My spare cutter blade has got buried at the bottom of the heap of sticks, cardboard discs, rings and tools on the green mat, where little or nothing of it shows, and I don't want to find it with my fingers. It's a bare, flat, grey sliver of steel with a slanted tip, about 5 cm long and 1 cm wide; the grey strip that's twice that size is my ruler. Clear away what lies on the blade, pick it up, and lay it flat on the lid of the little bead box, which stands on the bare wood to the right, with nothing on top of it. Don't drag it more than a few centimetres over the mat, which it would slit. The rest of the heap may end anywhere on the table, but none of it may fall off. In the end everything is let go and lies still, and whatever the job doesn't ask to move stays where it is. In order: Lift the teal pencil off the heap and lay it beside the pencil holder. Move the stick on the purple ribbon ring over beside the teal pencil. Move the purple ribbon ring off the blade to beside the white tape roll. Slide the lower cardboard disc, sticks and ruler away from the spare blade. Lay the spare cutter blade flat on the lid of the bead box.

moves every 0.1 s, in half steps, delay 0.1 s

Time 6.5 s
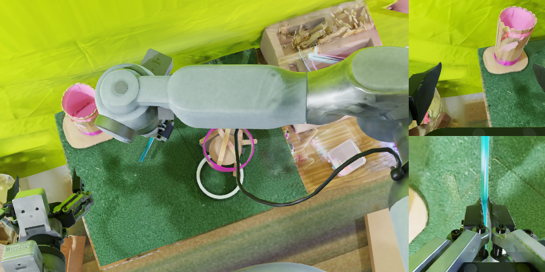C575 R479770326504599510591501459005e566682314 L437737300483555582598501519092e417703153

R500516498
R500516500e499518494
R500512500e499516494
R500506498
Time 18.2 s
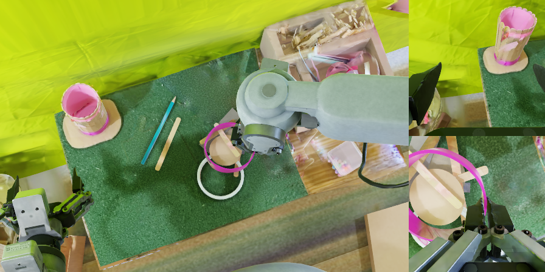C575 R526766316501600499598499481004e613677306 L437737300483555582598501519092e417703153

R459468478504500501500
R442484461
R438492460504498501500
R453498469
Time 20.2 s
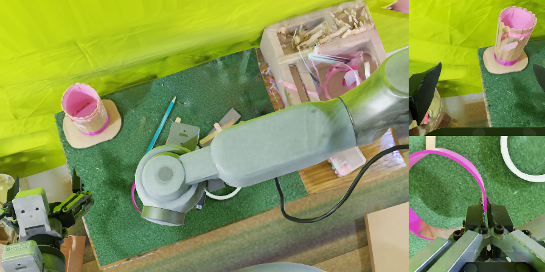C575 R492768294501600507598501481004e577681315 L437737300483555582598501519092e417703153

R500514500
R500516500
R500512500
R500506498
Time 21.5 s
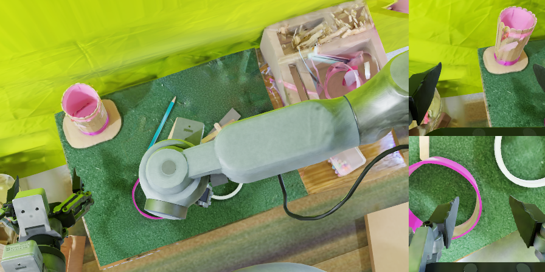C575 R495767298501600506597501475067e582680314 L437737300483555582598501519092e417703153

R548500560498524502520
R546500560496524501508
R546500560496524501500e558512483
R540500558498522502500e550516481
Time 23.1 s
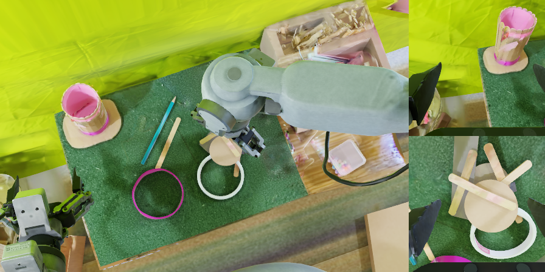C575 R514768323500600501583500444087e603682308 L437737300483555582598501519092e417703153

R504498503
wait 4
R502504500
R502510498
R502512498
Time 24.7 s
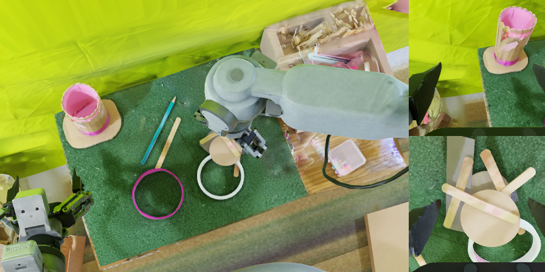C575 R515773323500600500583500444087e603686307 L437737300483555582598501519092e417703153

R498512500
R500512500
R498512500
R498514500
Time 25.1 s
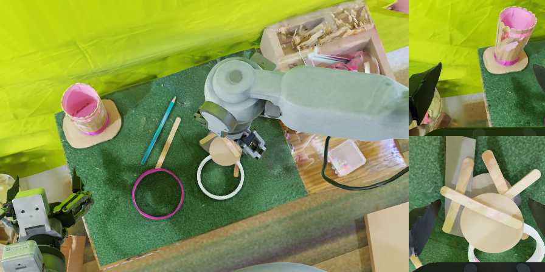C575 R515776323500600500583500444087e603687306 L437737300483555582598501519092e417703153

R498514500
R500500500
R500500500
hold
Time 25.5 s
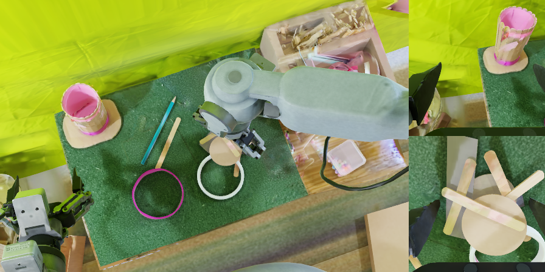C575 R515776323500600500583500444088e603687306 L437737300483555582598501519092e417703153

hold
R500496500
R500492500
R500492500
R498494500
R500498500
hold
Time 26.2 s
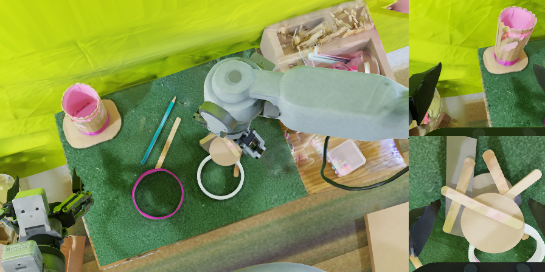C575 R515775323500600500583500444088e603687307 L437737300483555582598501519092e417703153

R500498502500500500494
R498498502500500500494
R498498502500500500489
R500500500500500500489
R500500500500500500489
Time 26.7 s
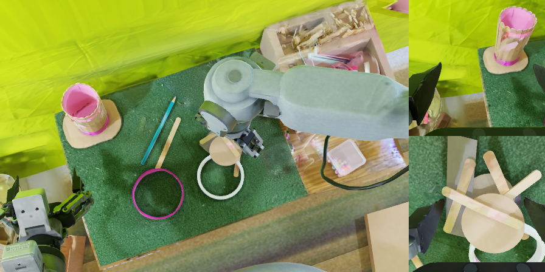C575 R515775323500600500583500444079e603687307 L437737300483555582598501519092e417703153

R498500500500500500489
R500500498500500500489
R500502498500500500489
R500502498500500500489
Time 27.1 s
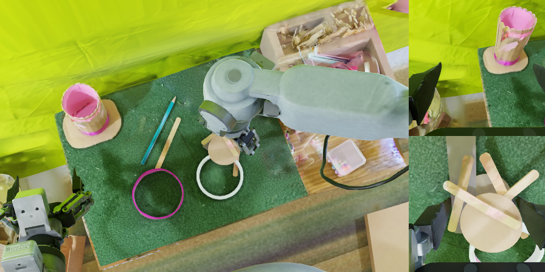C575 R514775323500600500583500444064e603687307 L437737300483555582598501519092e417703153

R502502498500500500489
R502504500500500500489
R502504500500500500489
R502504500500500500494
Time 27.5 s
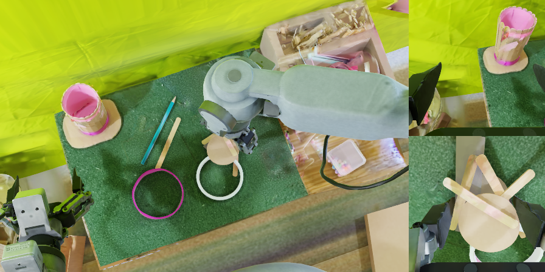C575 R514774323500600500583500444060e603687307 L437737300483555582598501519092e417703153

R502504500500500500494
R502504500500500500489
R502504500500500500489
R502506500500500500489
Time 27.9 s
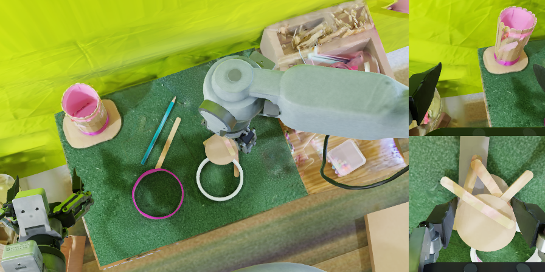C575 R514774323500600500583500444055e603687307 L437737300483555582598501519092e417703153

R502506500500500500494
R502504500500500500494
R502504500500500500494
R502506500500500500504
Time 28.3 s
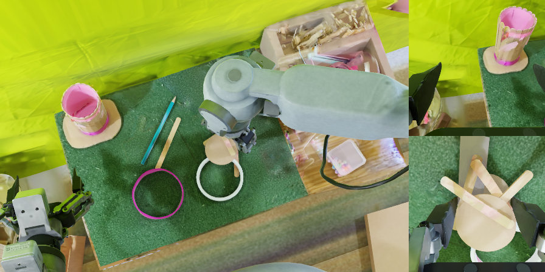C575 R514774323500600500583500444055e602687307 L437737300483555582598501519092e417703153

R502506500
R498490502
R493474503
R477476514
R459488523
R457498524
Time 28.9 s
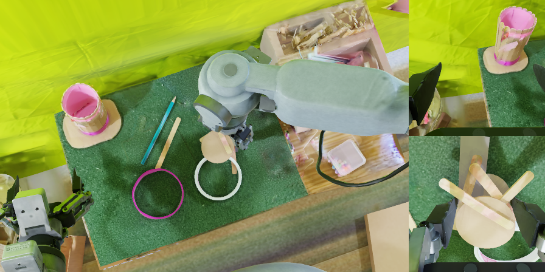C575 R510771325500600500583500444055e599686308 L437737300483555582598501519092e417703153

R461500525
R474498518
R479498514
R479498514e478512500
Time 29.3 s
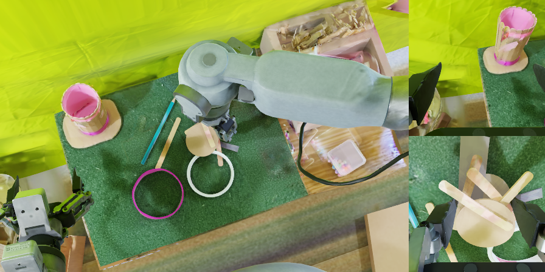C575 R505771328500600500583500444055e592687310 L437737300483555582598501519092e417703153

R477498514e478512500
R482502511
R488506510
R490508508502502500500
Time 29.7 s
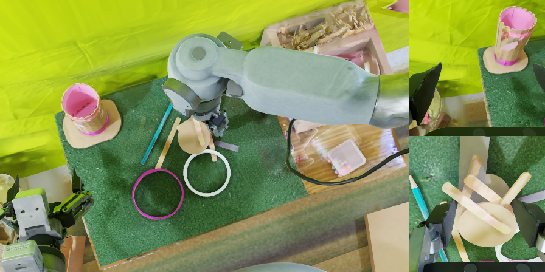C575 R501771330500600500583500444055e589688310 L437737300483555582598501519092e417703153

R490510508
R489512506
R493512505
R497506504
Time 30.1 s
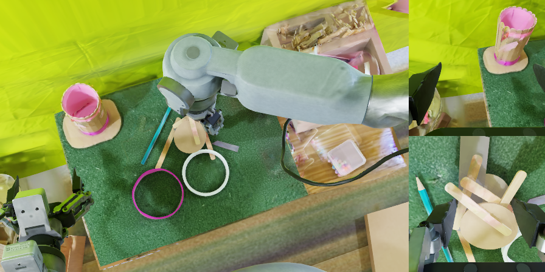C575 R499773331500600500582501443055e587689310 L437737300483555582598501519092e417703153

hold
hold
hold
R500500502500500500514
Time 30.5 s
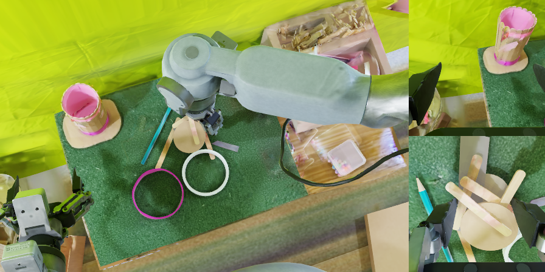C575 R499773332500600500582501443055e587689310 L437737300483555582598501519092e417703153

R500498500500500500513
R500480498500500500510
R503460496
R507462497500478502500
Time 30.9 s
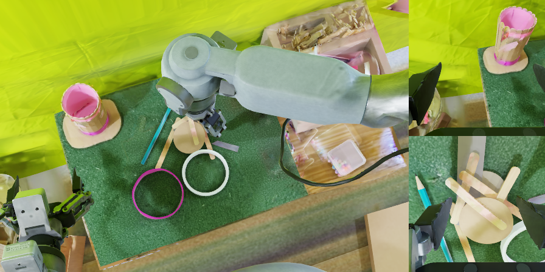C575 R499770331500600500583500444067e587688311 L437737300483555582598501519092e417703153

R511476496500454502500
R518490489500442500500
R519494487500438500500
R521496486500436500500
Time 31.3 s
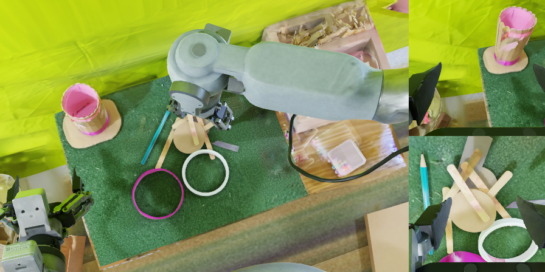C575 R502767329499600500598501480067e591684311 L437737300483555582598501519092e417703153

R521496488500436500500
R521496488502434500500
R521496488502436498500
R523496486500436498500
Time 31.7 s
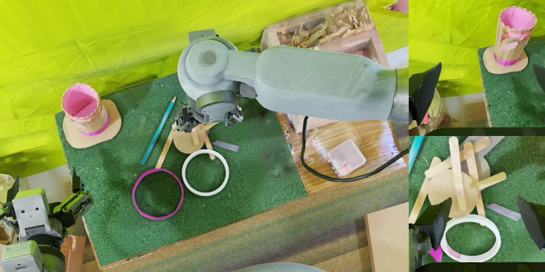C575 R505767327499600500598501522067e594680312 L437737300483555582598501519092e417703153

R521496488500434500500e519452510
R523498488500436500500e500360533
R527496489502436498500
R539494499505434495500
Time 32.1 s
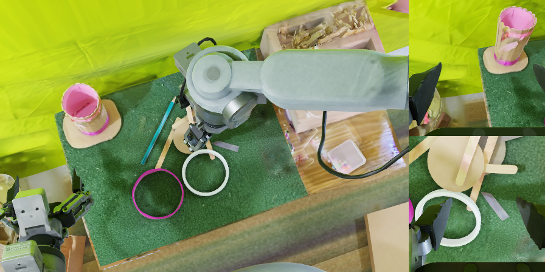C575 R507767322497600498574504567067e591659315 L437737300483555582598501519092e417703153

R545494498505430493500e387272493
R551496499505426493500e406336478
R549496497503428494500e443400477
R532498494501462496500
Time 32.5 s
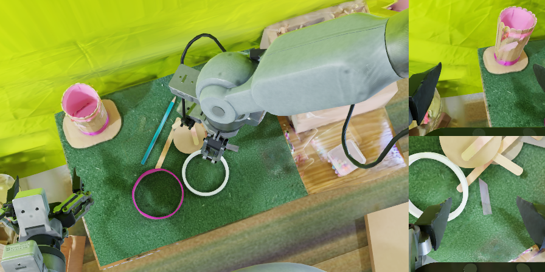C575 R512766321498600500537501593067e578628316 L437737300483555582598501519092e417703153

R511498496500492498500
hold
hold
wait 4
R500504502500500500460
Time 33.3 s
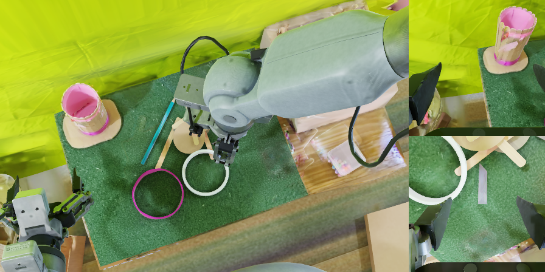C575 R514766320499600500528500596067e575623315 L437737300483555582598501519092e417703153

R500510500500500500460
R500522502500498500461e460490496
R500528502500498500480e446486494
R503524505500498498492
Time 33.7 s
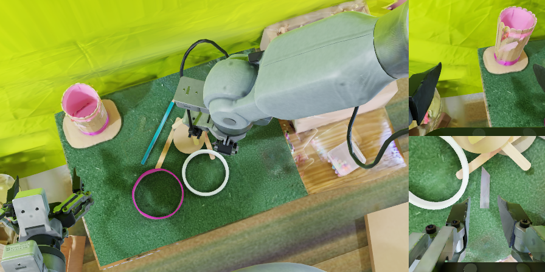C575 R514769319499600500527501596025e571623315 L437737300483555582598501519092e417703153

R503514505
R500512502e472494497
R500514500e469494494
R504514503
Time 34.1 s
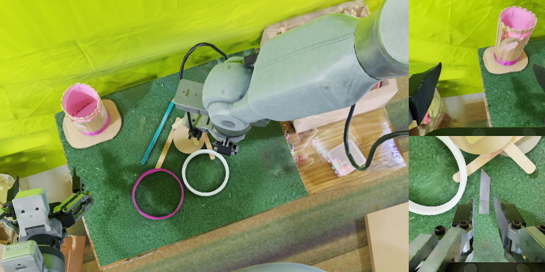C575 R514772320499600500526500596020e565622314 L437737300483555582598501519092e417703153

R504516503
R500518500
R500512500
R500506500e488500498
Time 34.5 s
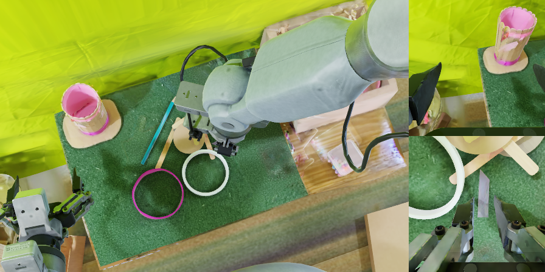C575 R514774320499600500527500596019e563622314 L437737300483555582598501519092e417703153

R500506500e488500498
R500506500
R500506500
R500506498
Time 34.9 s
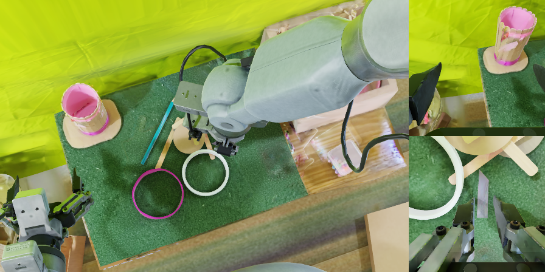C575 R514774320500600500527500596019e562622314 L437737300483555582598501519092e417703153

R500506498
R500506498
R500506500
R500506500500500500480
R500506498500500500480
R501506496500500500487
R502504498500500500491
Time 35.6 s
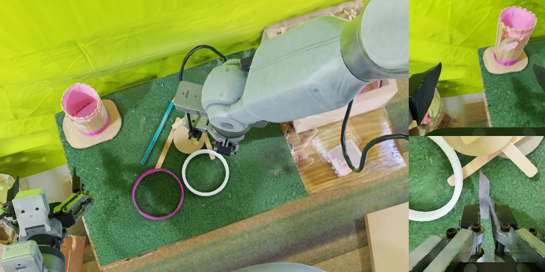C575 R514775321500600500527500596010e562622314 L437737300483555582598501519092e417703153

R503504496500500500491
R503504496500500500491
R507480495
R514456492
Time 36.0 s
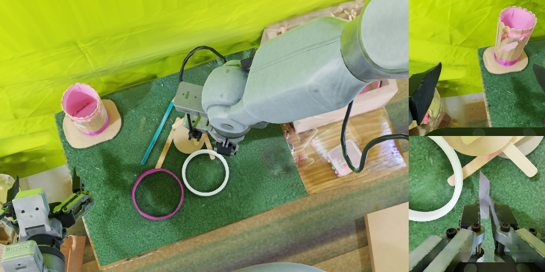C575 R514774320500600500526500596010e564620313 L437737300483555582598501519092e417703153

R543440486500498500491
R574438475
R585462471
R575484471498498500491e537460478
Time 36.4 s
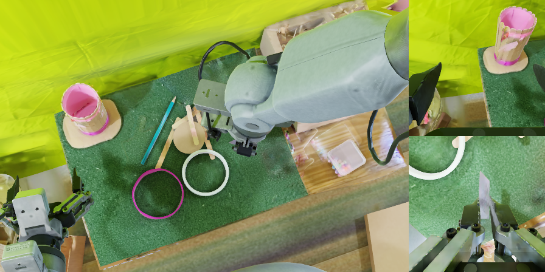C575 R526763317499600501526499597010e572611309 L437737300483555582598501519092e417703153

R573494471e522466480
R552496481
R554498486
R563496488500498500491
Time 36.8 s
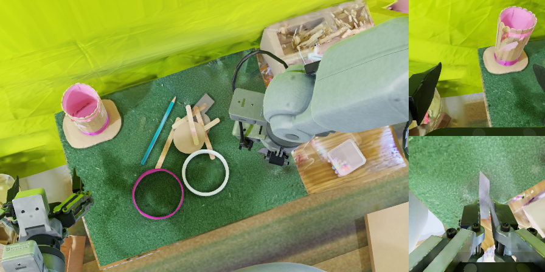C575 R537762313500600501524499597010e578605306 L437737300483555582598501519092e417703153

R576496486498498500491e532476482
R551498487e509480485
R554498496
R563500500
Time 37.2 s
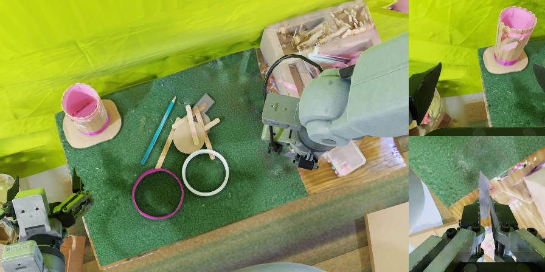C575 R548762312500600500523500597010e583602303 L437737300483555582598501519092e417703153

R573500500500498500491
R553500498
R543500498
R538500501
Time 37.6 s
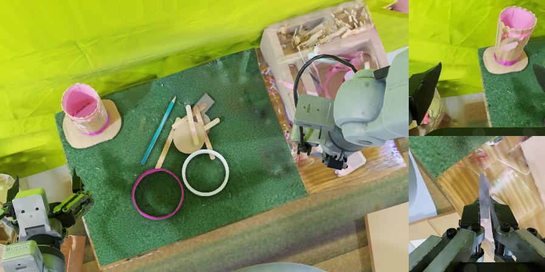C575 R561762312500600500522500598010e591601301 L437737300483555582598501519092e417703153

R538500503e545504490
R530500502e547508491
R522500500
R518500499
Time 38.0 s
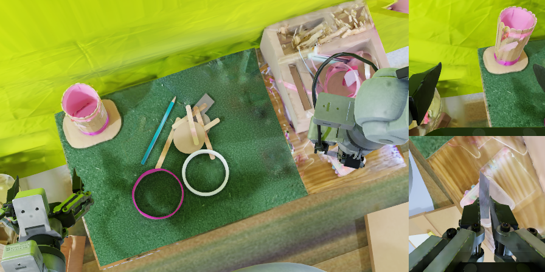C575 R567761313500600500522500598010e597601299 L437737300483555582598501519092e417703153

R516500501
R516500501e530508493
R516500501e536508493
R514500501
